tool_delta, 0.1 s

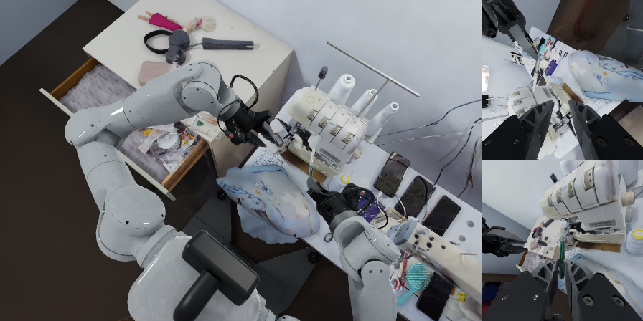R 193 779 187, -26 59 76, 74 63 -24, 9. L 75 770 302, 64 71 -29, -75 65 -8, 24. Camera 1044, 0 95 31, 100 0 0

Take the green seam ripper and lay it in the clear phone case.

R507447510513502489491 L533459499508504517499
